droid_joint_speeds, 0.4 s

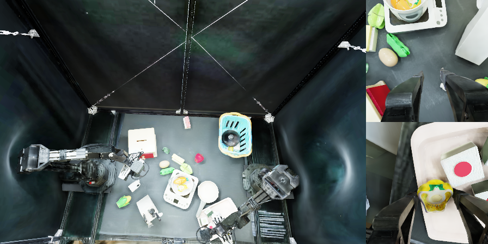R joints 41 12 27 10 49 15, -259 -225 20, -12 -7 -99, 93 35 -13, 45. L joints 14 -35 52 -30 45 54, -6 195 156, -25 -56 -79, -91 42 -1, 24. Camera -232 29 1236, 44 -3 -90, 3 -100 5

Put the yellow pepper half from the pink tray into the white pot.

[-0.20, -0.32, -0.33, -0.05, 0.67, -0.10, 0.43, 0.00, 0.00, 0.00, 0.00, 0.00, 0.00, 0.62]
